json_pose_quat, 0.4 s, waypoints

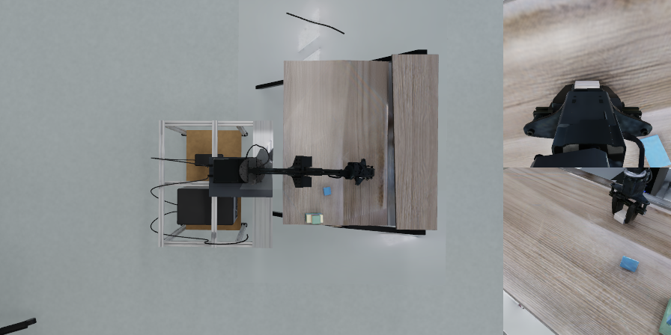R 404 -2 17, 0 0 -100, -25 -97 0, 29. Camera 55 17 1978, -3 0 -100, 100 1 -3
{"arm": {"position": [0.404, -0.002, 0.017], "rotation": [0.001, 0.992, -0.124, 0.003], "gripper": 0.029}}

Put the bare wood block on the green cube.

{"arm": {"position": [0.368, -0.034, 0.098], "rotation": [0.001, 0.996, -0.084, 0.001], "gripper": 0.013}}
